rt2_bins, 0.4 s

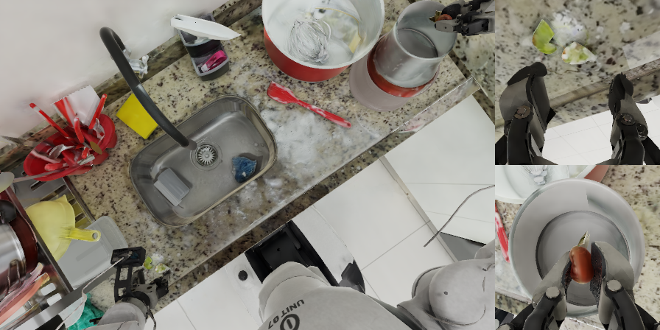R 401 -630 393, 58 30 -76, 25 -95 -18, 15. L 279 277 248, 12 -6 -99, -44 -90 0, 54. Camera 355 -72 937, 5 -3 -100, -56 -83 0

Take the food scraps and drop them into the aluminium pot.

0 129 123 124 126 128 128 235 127 128 127 129 129 130 137
